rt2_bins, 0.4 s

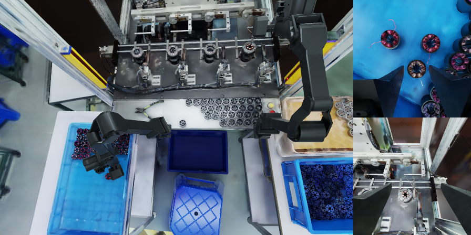R 349 -219 416, 76 2 -64, 2 -100 -1, 86. L -149 502 43, -14 27 -95, 88 47 0, 44. Camera -187 64 1022, 28 11 -95, 3 -99 -11

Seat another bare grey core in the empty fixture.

0 128 128 128 128 128 128 0 128 128 144 128 128 128 122
